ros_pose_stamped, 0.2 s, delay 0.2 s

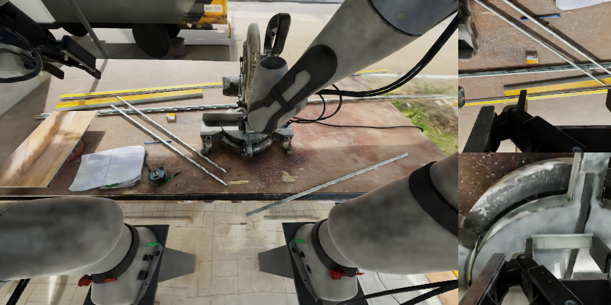R 460 -121 93, 20 2 -98, -8 100 1, 66. L 352 365 410, 50 1 -87, -1 100 1, 88. Camera -40 -2 611, 59 -2 -81, -2 -100 1
right_pose: {position: {x: 0.4600, y: -0.1214, z: 0.0930}, orientation: {x: -0.042, y: 0.994, z: 0.008, w: 0.100}}
right_gripper: {position: 0.0658}
left_pose: {position: {x: 0.3519, y: 0.3651, z: 0.4104}, orientation: {x: -0.003, y: 0.966, z: 0.005, w: 0.258}}
left_gripper: {position: 0.0880}

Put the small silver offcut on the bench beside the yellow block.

right_pose: {position: {x: 0.4015, y: -0.1036, z: 0.1505}, orientation: {x: -0.081, y: 0.990, z: 0.014, w: 0.118}}
right_gripper: {position: 0.0260}
